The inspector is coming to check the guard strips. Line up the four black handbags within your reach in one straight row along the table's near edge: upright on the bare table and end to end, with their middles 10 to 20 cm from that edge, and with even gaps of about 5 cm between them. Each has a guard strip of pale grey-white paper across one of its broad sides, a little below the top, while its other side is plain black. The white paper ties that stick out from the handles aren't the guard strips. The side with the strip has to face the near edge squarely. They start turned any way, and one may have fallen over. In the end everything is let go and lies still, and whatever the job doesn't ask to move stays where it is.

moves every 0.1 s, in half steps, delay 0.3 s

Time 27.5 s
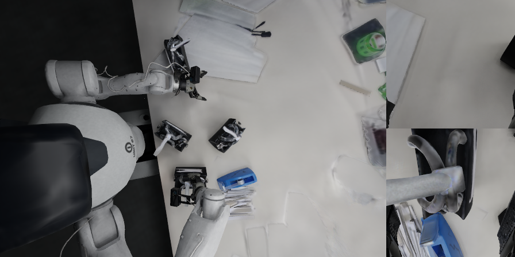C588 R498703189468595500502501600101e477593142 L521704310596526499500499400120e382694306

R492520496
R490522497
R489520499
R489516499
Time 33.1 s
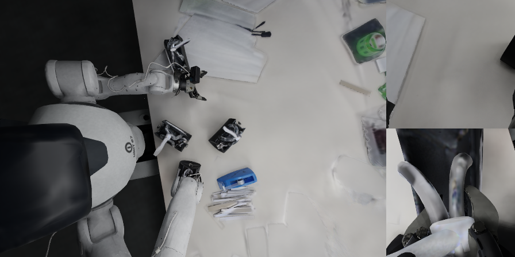C588 R488706182491594468403499522014e475583158 L521704310596526499500499400120e382694306

R489526510501474502490
R492528507499486503490e508500550
R495530504e507498557
R501522496
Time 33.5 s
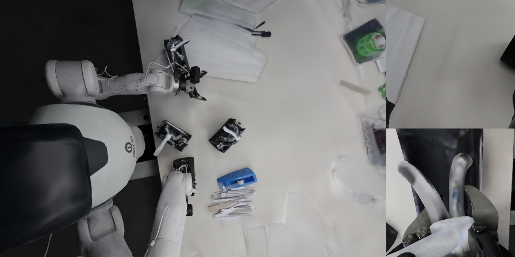C588 R487708185502594467400500492014e475582163 L521704310596526499500499400120e382694306

R499516496
R497510499
R499508498e491490535
R499504498e488488534
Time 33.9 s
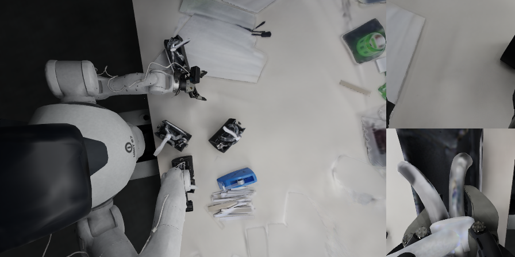C588 R486713186503594467401499488014e477582171 L521704310596526499500499400120e382694306

R503500495
R501500496
hold
hold
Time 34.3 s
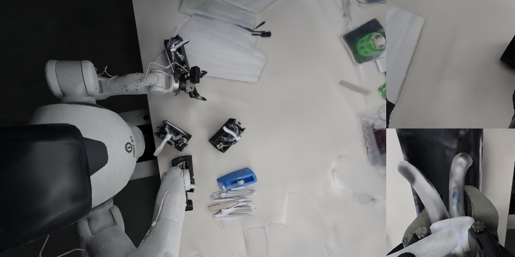C588 R486714187502594467401498488014e477582175 L521704310596526499500499400120e382694306

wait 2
R501500497500500500540
R501500497500500500540
R500500500500500500540
R499500503502500499540
R499500503502500499540
R499500503501500502533
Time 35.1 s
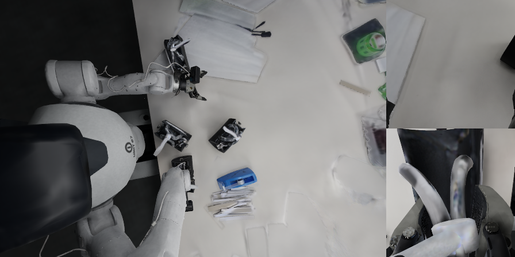C588 R486714186503594466401498488048e477582175 L521704310596526499500499400120e382694306

R499500503500500500517
R501500502500500500506
hold
hold
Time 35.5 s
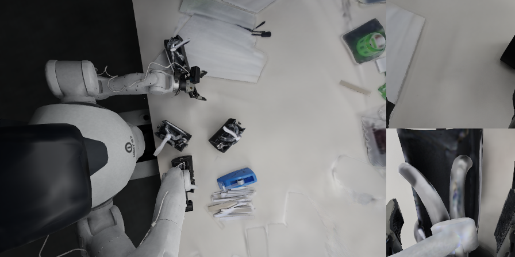C588 R487714186503594467401499488097e476582175 L521704310596526499500499400120e382694306

hold
hold
hold
hold
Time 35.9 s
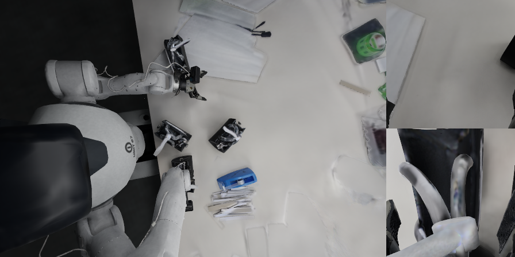C588 R486714186502594467401498488100e476581175 L521704310596526499500499400120e382694306

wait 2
R499492503
R498484507
R501464515
R501446521e452458508
R505426532503502497500e436450505
R507414538501502496500
R506422549502514493500
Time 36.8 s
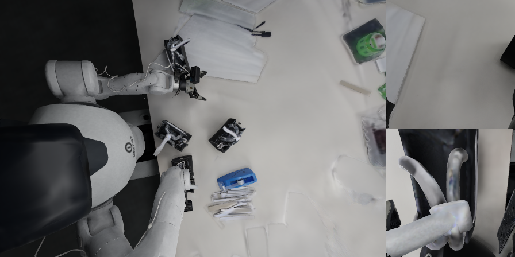C588 R485709188501594466401497489100e473579174 L521704310596526499500499400120e382694306

R507436557503524490500
R505456559503536490500
R503474560504548488500
R503488554504556488500
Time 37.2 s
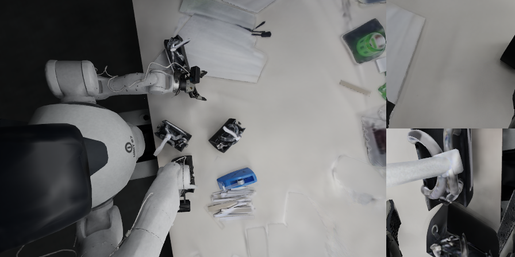C588 R485694196499594467400498497100e462571175 L521704310596526499500499400120e382694306

R502494548505558490500
R501496540505560490500
R500498532505562490500
R501498529506562492500e508504493
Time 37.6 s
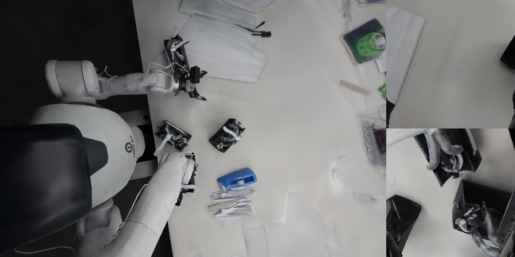C588 R485689208495596471406505534100e460570180 L521704310596526499500499400120e382694306

R501498527506562492500e511504490
R498500530506562492500
R495500529504560492500
R492498532504560492500
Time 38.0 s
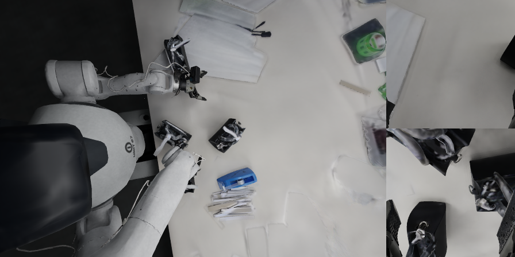C588 R484689214489597479432509573100e460570181 L521704310596526499500499400120e382694306

R491498535503562490500
R488500540502560489500
R485500543502558489500
R481500549501556489500
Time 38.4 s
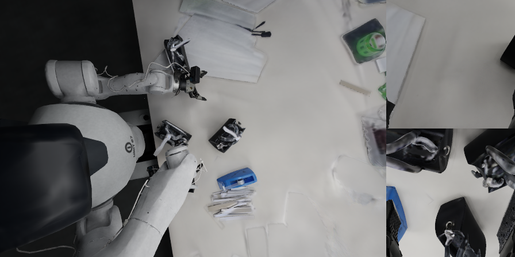C588 R483689221487598488473508596100e460570181 L521704310596526499500499400120e382694306

R480500553500556487500
R480502560499550485500
R490500533499526490500e469496534 Le500500500
R502500506498504494500e509502490 Le500500500
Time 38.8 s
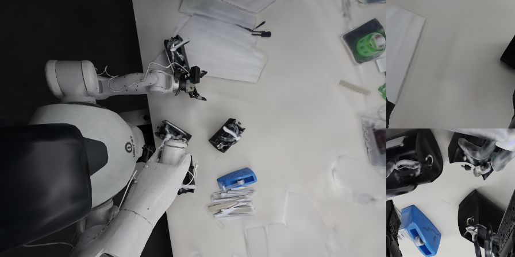C588 R478689231489599496519506598100e456569186 L521704310596526499500499400120e382694306

Re528504476 Le500500500
R486502528501520496500
R486500528503520495500e484500520 Le500500500
R499500509498504494500e507502496 Le500500500
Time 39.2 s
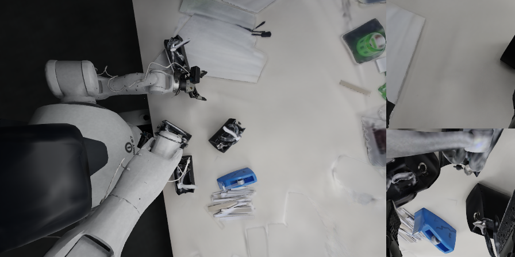C588 R477689237495600497535505593100e451568193 L521704310596526499500499400120e382694306

Re526504478 Le500500500
R489502518501512497500
R491500518501512497500e498500507 Le500500500
R499498504e514504491 Le500500500
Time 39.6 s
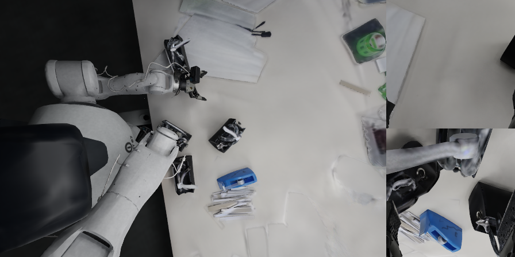C588 R475689240497600497544504590100e451568194 L521704310596526499500499400120e382694306

R492500520501512497500
R488502527503514495500
R496500518500508494500
R500498506e509502497
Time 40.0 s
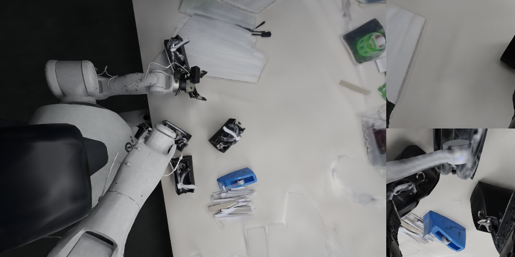C588 R474689244498600498550502586100e452569194 L521704310596526499500499400120e382694306

Re518502490
hold
hold
hold
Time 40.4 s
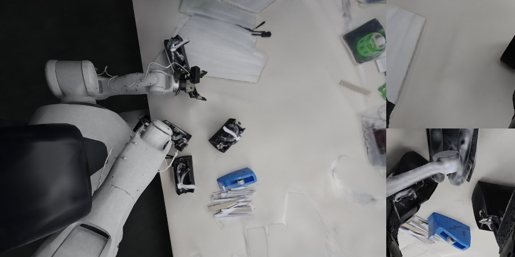C588 R473689247501600499555501584100e450569197 L521704310596526499500499400120e382694306

hold
R502510499
R502520499
R501544496
R500564494e565536510
R497572491e580546507
